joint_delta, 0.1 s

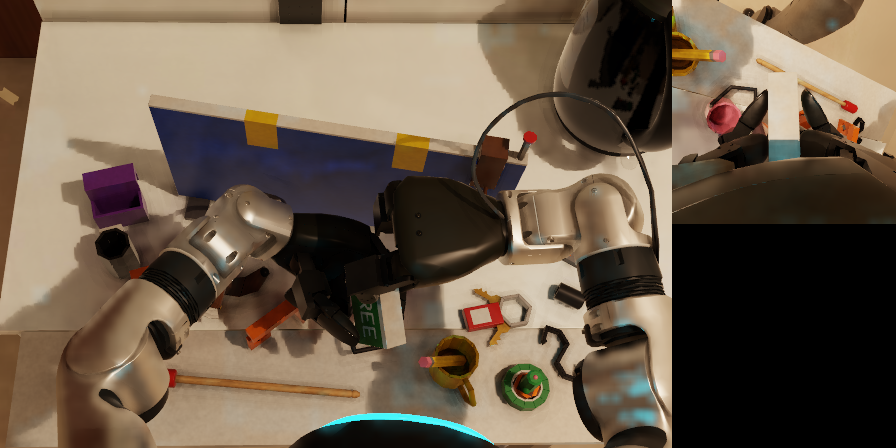R joints -61 -27 30 47 -72 -87 -32, 267 -3 168, -23 36 -90, -43 80 43, 20, tips -30 71 125, -26 98 122, -56 44 54. L joints -53 28 -60 41 -40 7 -57, 238 2 132, -89 -45 0, 42 -83 -38, 27, tips 7 68 131, 3 101 134, 43 41 59. Camera 16 30 871, 40 2 -92, 10 -100 2

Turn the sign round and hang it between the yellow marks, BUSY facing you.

R500500500500500500500487 L490486501541503484482507t500500500i500500500
